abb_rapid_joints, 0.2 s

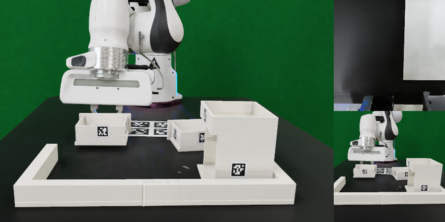R joints -41 24 22 -165 16 201 10, 335 -124 35, 21 -3 -98, 6 100 -1, 19. Camera 1107 -76 242, -97 11 -23, 10 99 3
MoveAbsJ [-41.2,24.4,21.7,-164.6,16.3,200.6,9.5], vmax, fine, tool0;
g_MoveTo 18.7;

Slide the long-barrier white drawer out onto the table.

MoveAbsJ [-39.9,29.0,20.9,-163.2,17.2,205.7,10.9], vmax, fine, tool0;
g_MoveTo 14.7;
